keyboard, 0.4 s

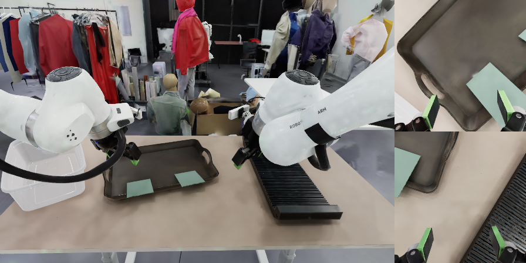R 169 416 597, -16 90 40, 79 -12 60, 88. L -229 416 593, 12 90 41, 94 3 -34, 88. Camera 662, 1 46 89, 100 -2 0

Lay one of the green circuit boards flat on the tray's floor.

R> a93 f13 w5 k13 e10 l3 L> d21 f10 s15 k12 q18 l1
